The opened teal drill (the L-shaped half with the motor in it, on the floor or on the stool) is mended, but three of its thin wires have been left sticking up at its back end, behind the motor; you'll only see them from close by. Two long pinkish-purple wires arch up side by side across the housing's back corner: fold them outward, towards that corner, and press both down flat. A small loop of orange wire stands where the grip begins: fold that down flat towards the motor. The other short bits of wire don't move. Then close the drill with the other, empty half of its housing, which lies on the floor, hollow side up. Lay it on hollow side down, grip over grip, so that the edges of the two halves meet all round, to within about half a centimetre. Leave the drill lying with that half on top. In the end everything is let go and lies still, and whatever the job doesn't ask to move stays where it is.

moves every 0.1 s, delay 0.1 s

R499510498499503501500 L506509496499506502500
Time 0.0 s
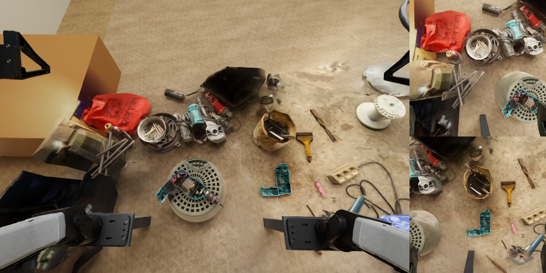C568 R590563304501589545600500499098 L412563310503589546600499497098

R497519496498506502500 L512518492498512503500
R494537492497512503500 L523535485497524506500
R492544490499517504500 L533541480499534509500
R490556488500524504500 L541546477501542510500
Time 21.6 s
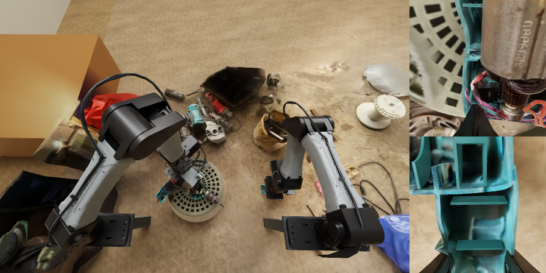C568 R575737274500600500500500400041 L471700290499600500443499418000

hold
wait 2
L502494503
L506488508
L507481508
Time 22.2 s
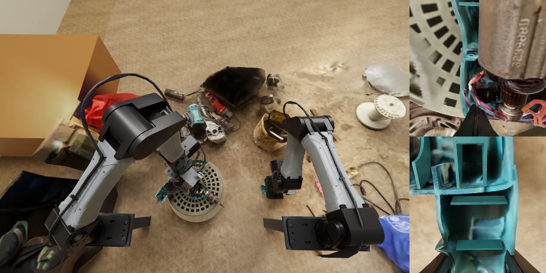C568 R575737274500600500500500400040 L471700290499600500443499418000

L507475508
L506472500
L507471495
L505479487
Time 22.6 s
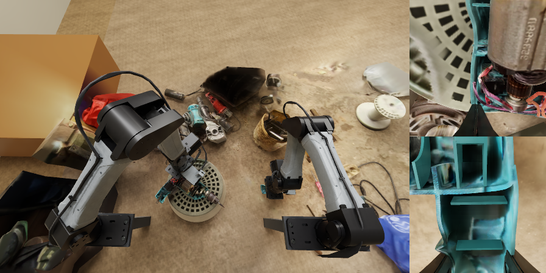C568 R575737274500600500500500400040 L473697291499600500443499418000

L502487481
L502492482
L503494489
L504497496
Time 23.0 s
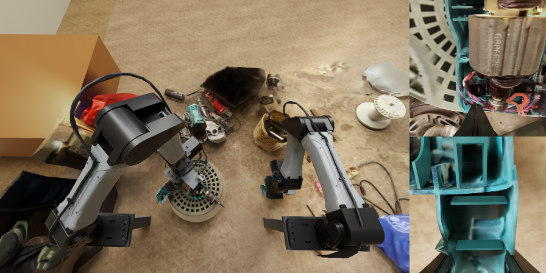C568 R575737274500600500500500400040 L472695287497600499441497419000

L504499498
L503502497
L502505495
L501506494
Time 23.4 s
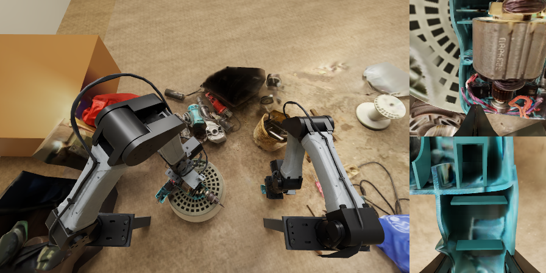C568 R575737274500600500500500400040 L473696287499600500442499418000

L501504494
L502501495
L503499496
L503499496
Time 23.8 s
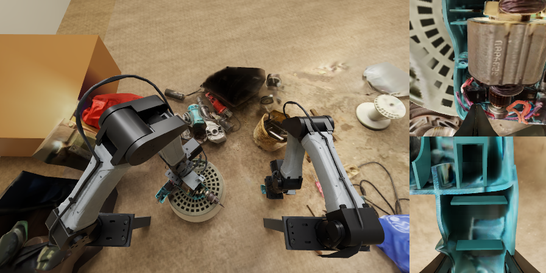C568 R575737274500600500500500400040 L473697286498600500442499418000

L503499496
L502499496
L502499497
L502499496
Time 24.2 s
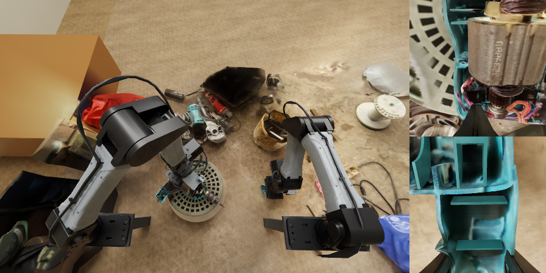C568 R575737274500600500500500400040 L473697286497600501443499418000

L502499496
L502499497
L502499497
L502499497
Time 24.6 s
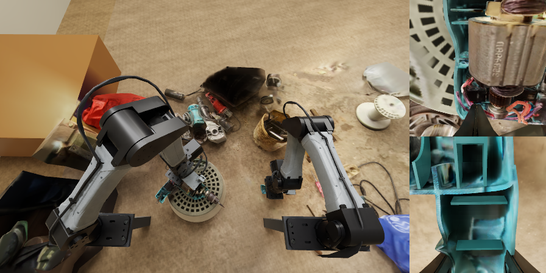C568 R575737274500600500500500400040 L473697286497600501443499418000

L501499499
L500499502
L499499504
L498499506
L498500508
L498500509
L498500509
L498500508
L499500506
